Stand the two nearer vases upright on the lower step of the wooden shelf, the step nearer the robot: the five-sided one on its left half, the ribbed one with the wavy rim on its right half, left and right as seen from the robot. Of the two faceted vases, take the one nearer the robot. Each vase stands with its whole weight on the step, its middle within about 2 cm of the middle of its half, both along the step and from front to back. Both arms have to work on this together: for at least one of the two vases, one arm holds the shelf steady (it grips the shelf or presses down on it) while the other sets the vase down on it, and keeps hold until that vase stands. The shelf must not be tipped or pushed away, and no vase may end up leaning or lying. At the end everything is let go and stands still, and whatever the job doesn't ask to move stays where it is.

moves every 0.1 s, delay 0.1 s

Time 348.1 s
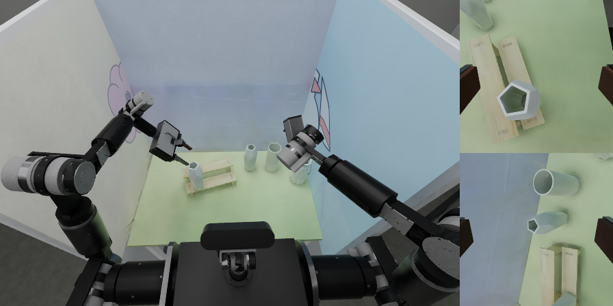C551 R558662399506579561521559422074e589588280 L454682398556583502494506400074e415594317

R544565513487508477500e481510563
R545565513487507474500e480516568
R543561512488505472500e478523569
R538556511491503472500e478529567
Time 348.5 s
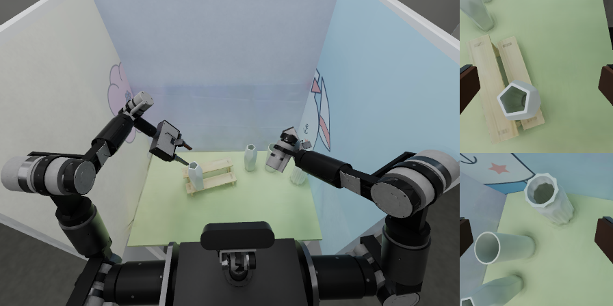C551 R578690406543579544529534410074e581593306 L454682398556583502494506400074e415594317

R529551511493500473500e479534562
R520547512495496474500e479539558
R511544513497493476500e480542552
R502541512498491480500e481542544
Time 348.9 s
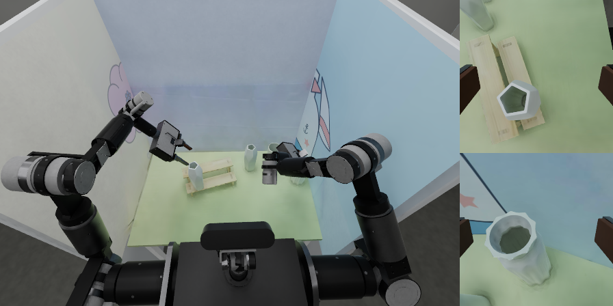C551 R590710412572557540540513409074e571608332 L454682398556583502494506400074e415594317

R494538511499490484500e483541536
R489535509500490487500e486538530
R487528506501491490500e489532522
R489521503500493494500e492523514
